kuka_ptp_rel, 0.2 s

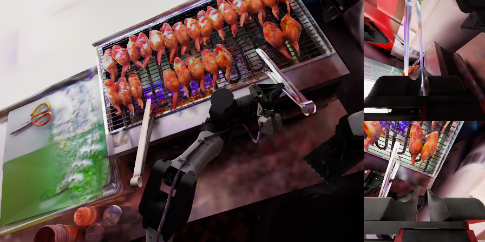R joints -26 82 97 -83 -13 -26, 251 -432 379, 43 3 -90, 4 -100 -1, 22. L joints -61 140 93 48 51 55, 215 -278 253, -36 -93 2, -52 19 -84, 4. Camera 12 -3 890, 44 1 -90, -54 -80 -27

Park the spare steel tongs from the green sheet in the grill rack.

R: GRIP(21.6)
L: PTP_REL {A1 -0.08, A2 -0.16, A3 -0.18, A4 -0.26, A5 -0.82, A6 -0.31}
L: GRIP(0.0)
